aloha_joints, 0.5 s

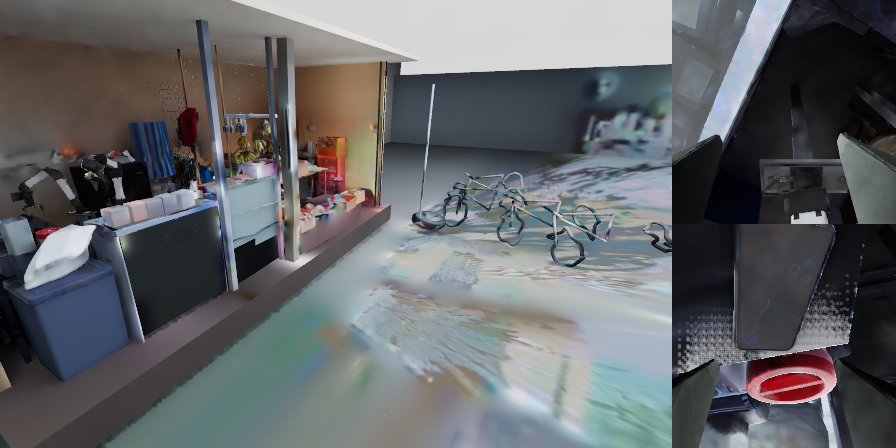R joints -54 106 74 -63 -3 76, 213 -429 322, -1 9 -100, -77 63 7, 87. L joints 11 85 110 -88 4 11, 268 255 574, 45 1 -89, -1 -100 -2, 87. Camera 2800 2283 1245, -94 -4 -35, -4 100 0
[0.197, 1.484, 1.917, -1.540, 0.075, 0.192, 1.00, -0.936, 1.850, 1.293, -1.097, -0.045, 1.318, 1.00]

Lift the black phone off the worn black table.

[0.197, 1.484, 1.917, -1.540, 0.075, 0.192, 1.00, -0.969, 1.967, 1.203, -0.940, -0.079, 1.471, 1.00]
